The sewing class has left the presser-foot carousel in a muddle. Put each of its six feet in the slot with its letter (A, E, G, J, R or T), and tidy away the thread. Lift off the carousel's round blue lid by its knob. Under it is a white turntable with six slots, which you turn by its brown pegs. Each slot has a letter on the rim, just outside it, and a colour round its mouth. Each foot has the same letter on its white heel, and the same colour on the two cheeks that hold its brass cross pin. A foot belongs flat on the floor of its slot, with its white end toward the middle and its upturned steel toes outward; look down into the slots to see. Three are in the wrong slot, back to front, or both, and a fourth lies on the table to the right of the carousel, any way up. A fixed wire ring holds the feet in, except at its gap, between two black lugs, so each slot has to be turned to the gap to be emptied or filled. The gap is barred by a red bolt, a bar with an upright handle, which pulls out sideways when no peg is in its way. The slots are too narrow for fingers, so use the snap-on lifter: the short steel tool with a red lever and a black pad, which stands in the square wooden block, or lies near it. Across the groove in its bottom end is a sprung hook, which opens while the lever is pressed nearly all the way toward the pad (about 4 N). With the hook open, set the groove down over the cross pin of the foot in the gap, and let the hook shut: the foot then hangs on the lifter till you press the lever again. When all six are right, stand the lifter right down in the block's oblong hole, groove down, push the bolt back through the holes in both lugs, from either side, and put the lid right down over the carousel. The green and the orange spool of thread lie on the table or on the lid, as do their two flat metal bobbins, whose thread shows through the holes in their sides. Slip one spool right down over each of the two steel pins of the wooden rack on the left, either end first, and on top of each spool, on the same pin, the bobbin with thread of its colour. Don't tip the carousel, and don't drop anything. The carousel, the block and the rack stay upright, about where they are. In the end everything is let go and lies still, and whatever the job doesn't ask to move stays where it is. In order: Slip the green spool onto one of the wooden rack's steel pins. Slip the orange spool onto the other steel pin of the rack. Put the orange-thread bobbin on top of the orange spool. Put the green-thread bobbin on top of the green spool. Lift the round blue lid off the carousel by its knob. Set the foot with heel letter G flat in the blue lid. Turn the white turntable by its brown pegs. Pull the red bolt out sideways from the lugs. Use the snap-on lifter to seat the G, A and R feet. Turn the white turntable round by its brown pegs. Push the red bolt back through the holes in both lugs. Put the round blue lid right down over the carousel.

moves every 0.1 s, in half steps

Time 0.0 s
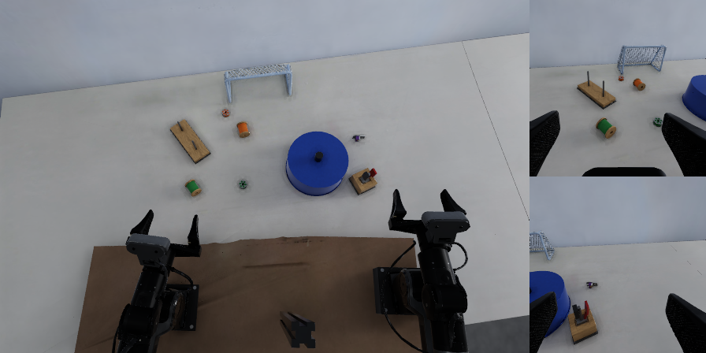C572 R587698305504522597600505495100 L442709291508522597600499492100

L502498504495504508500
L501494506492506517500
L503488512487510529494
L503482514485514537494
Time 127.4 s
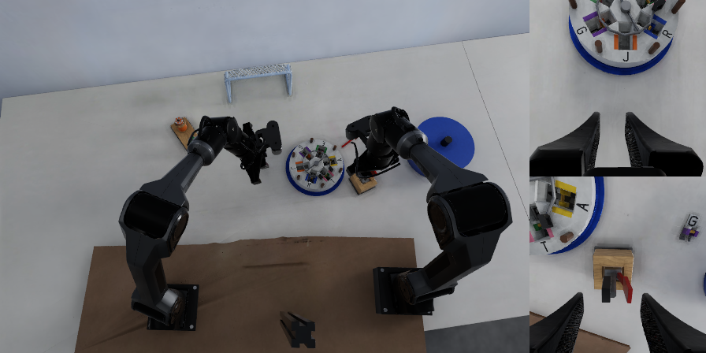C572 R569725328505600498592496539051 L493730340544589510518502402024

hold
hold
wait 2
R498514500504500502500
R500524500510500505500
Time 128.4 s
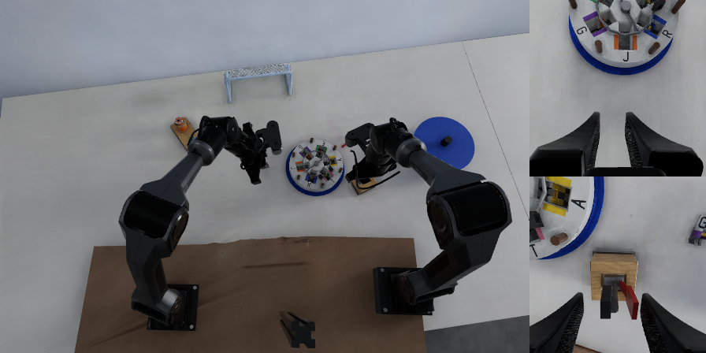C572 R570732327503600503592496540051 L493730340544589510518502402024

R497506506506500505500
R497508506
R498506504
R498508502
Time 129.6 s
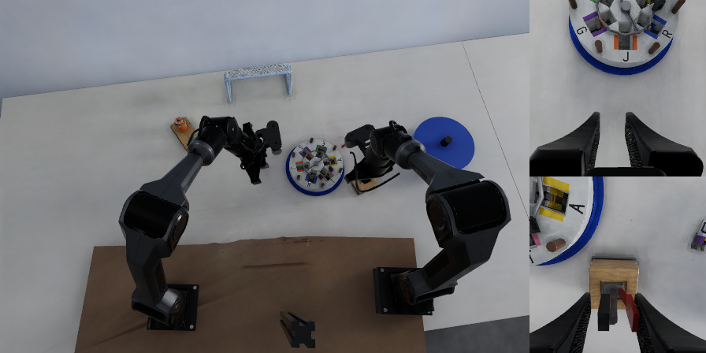C572 R569734327502600506592496540030 L493730340544589510518502402024

R500500500500500502477
R500500500500500502492
R500500500500500500492
R500500500500500500493
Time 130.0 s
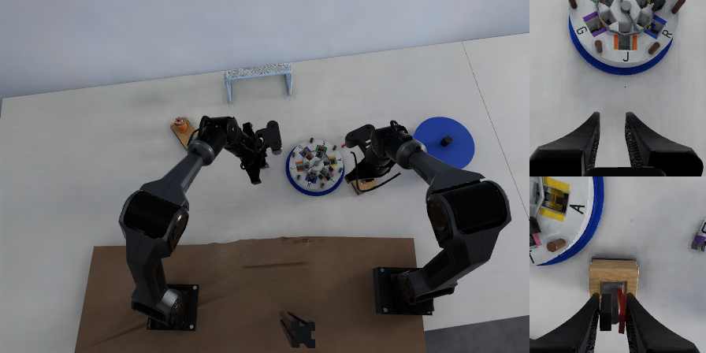C572 R569734327501600506592497540022 L493730340544589510518502402024

R500480498502502496490
R500460498503502492490
R500448498503502494490
R500440500
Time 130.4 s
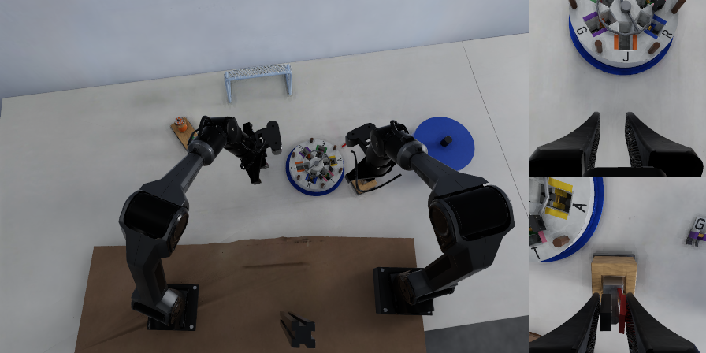C572 R569730327503600506592495538021 L493730340544589510518502402024

R500448504
R500458504
R499470506
R499478506
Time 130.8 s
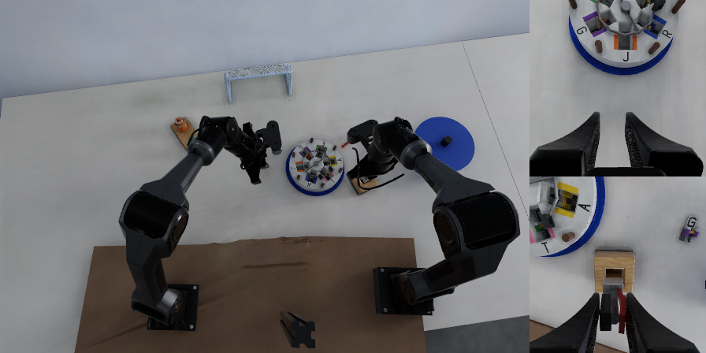C572 R569726326503600506592495538021 L493730340544589510518502402024

R499482508
R499484508
R499484508
R499484508
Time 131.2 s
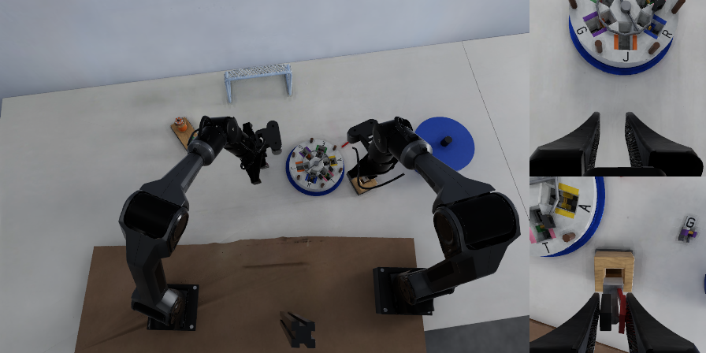C572 R569725327503600506592494538021 L493730340544589510518502402024

R499486506
R500492504
R500496502
hold
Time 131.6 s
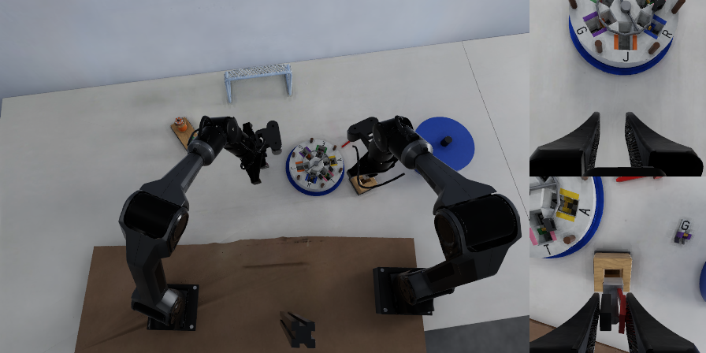C572 R569724327504600507592494539021 L493730340544589510518502402024

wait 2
R500464500
R500430500
R500440500502546502490
R502468498502594504490
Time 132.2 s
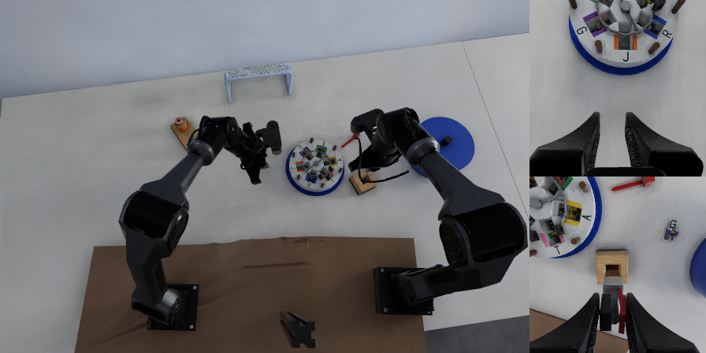C572 R568715328504600508596494527021 L493730340544589510518502402024

R502494496501628506490
R502502496501640506490
R504506496501644506490
R506508499499646506490
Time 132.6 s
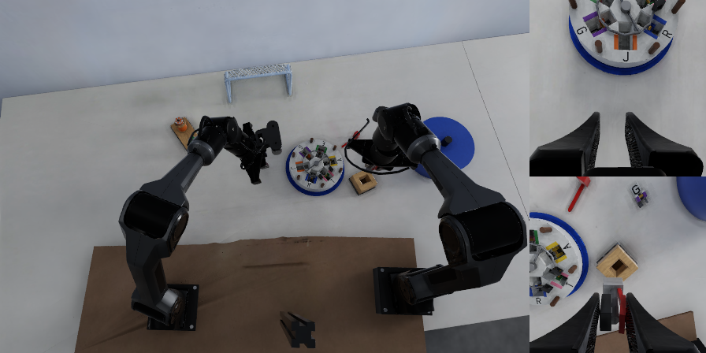C572 R567714327507600507588497452021 L493730340544589510518502402024

R480512502497602506490
R453516504498558504490
R431518506496526504490
R415520505496516504490
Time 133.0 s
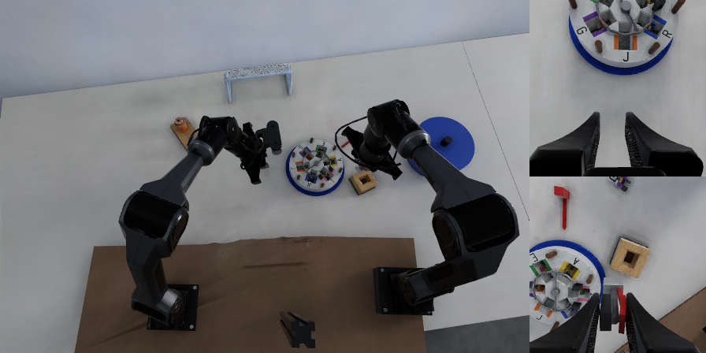C572 R559715328508600504566498425021 L493730340544589510518502402024

R415520505496514504490
R421524503496512504490
R432526500494512503490
R444526499494510503490
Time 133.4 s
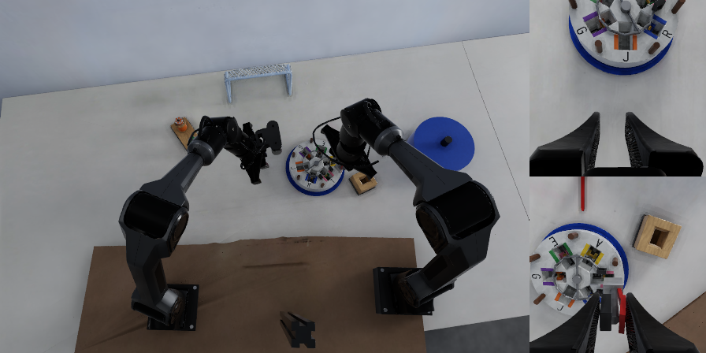C572 R546718330507600504561499421021 L493730340544589510518502402024

R454524500496508504490
R466520499496506504490
R478524498496504502490
R488528499
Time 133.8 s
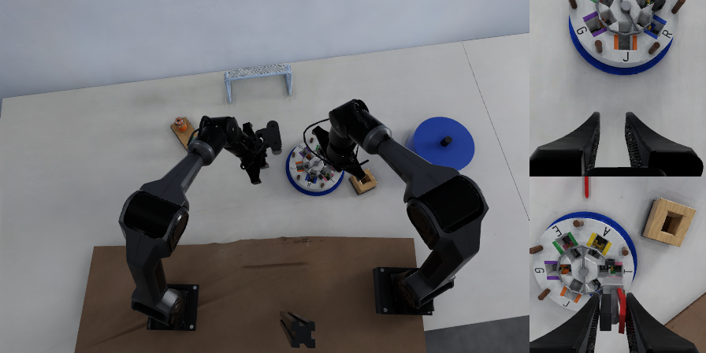C572 R542720329507600502559497420021 L493730340544589510518502402024

R492530501
R494530499
R496528498
R499528494
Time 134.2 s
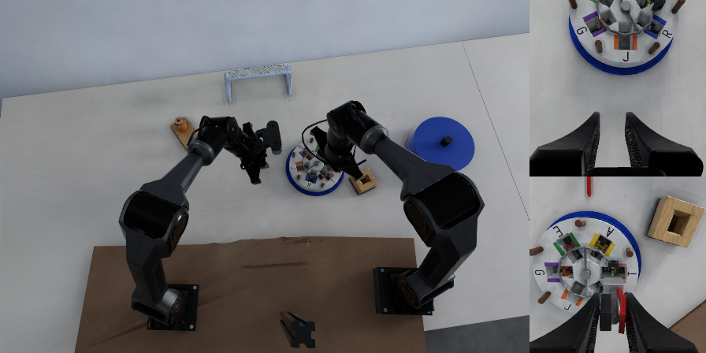C572 R541722330506600503559498420021 L493730340544589510518502402024

R501532492
R501528492
R501522492
R499518492
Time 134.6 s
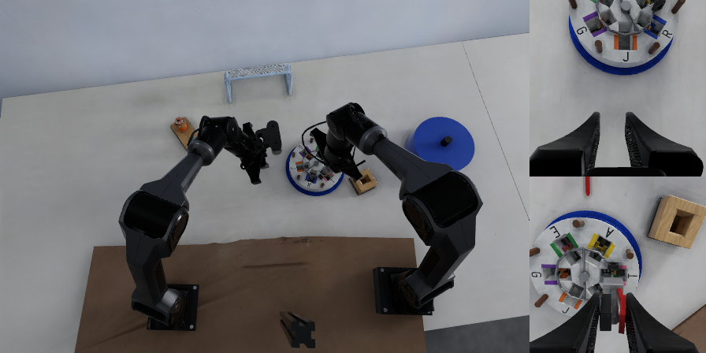C572 R541724330506600502559498420021 L493730340544589510518502402024

R499516492
R501516492
R501516492
R501514494
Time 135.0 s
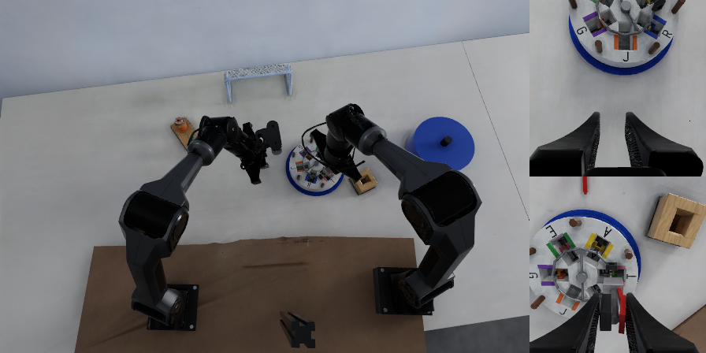C572 R541725330506600501559497419021 L493730340544589510518502402024

R500508496
R500504498
hold
hold
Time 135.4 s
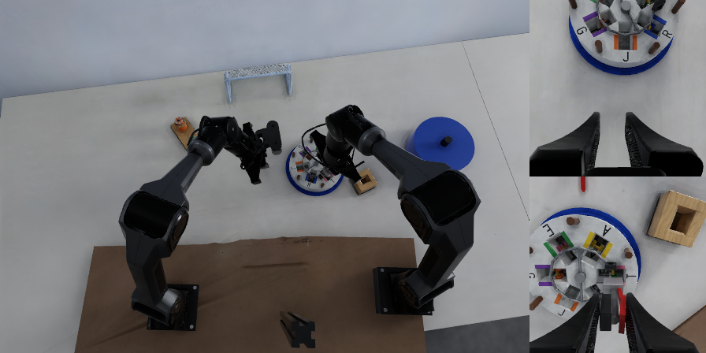C572 R541726329506600501559497419021 L493730340544589510518502402024

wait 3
R500506502
R502512502500498500490
R502516504
R502516504500496502490
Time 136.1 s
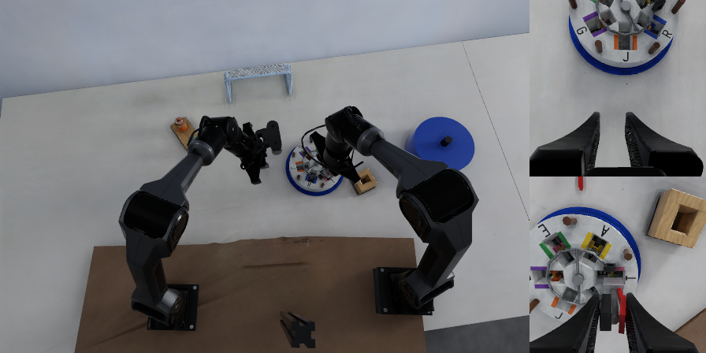C572 R541728329506600501559497419021 L493730340544589510518502402024

R502508504
R502502504
R504500504
R504500502
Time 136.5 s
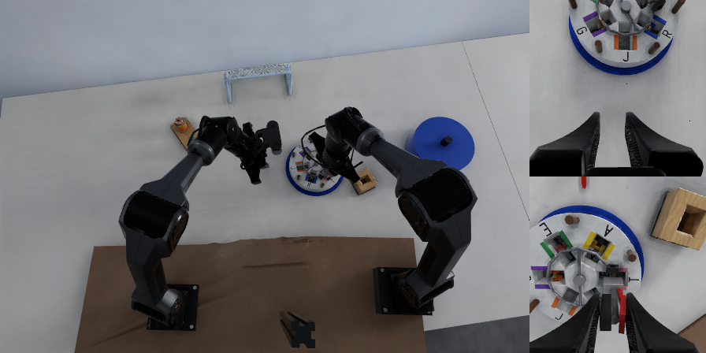C572 R541729330505600501560498420021 L493730340544589510518502402024

R504500502
R504500502
hold
hold
hold
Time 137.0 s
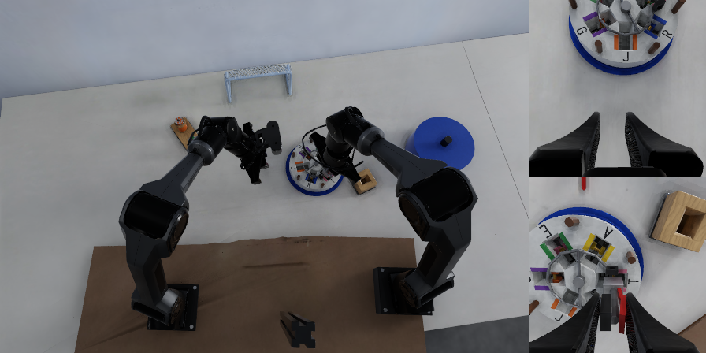C572 R541729330505600501560497420021 L493730340544589510518502402024

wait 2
R500502500
R498504500
R498508500
R500510500
R500512500
R500512500500500498490
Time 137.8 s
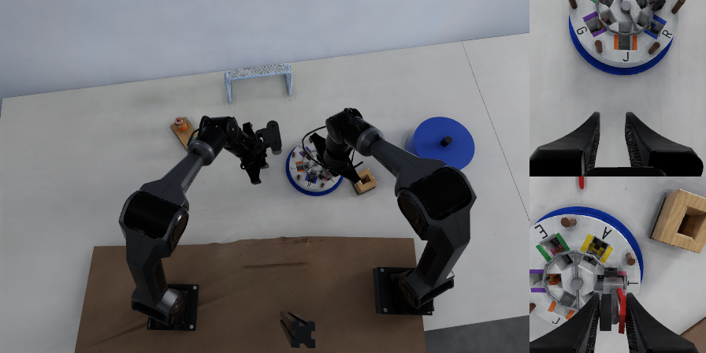C572 R541730330505600501560497420021 L493730340544589510518502402024

R500512500
R498512500
R498510498
R498506498
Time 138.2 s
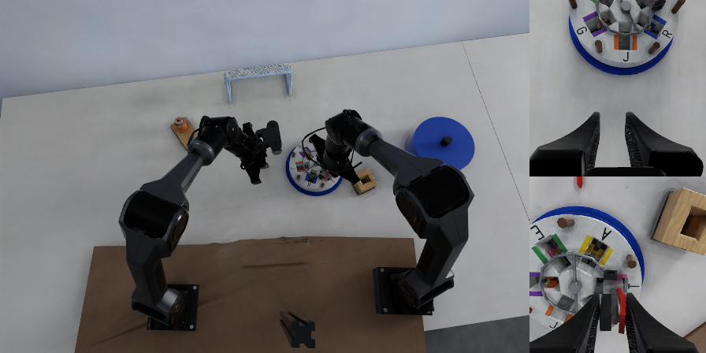C572 R541732330505600501560497420021 L493730340544589510518502402024

hold
hold
hold
hold
R500500500500500498514
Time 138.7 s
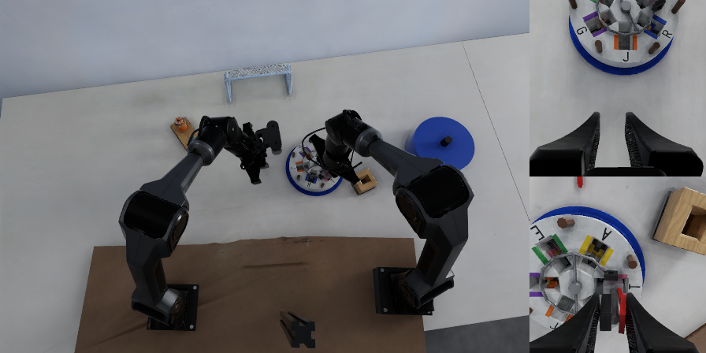C572 R541732330505600501560497420024 L493730340544589510518502402024

hold
R500500500500500498496
R500500502500500500491
hold
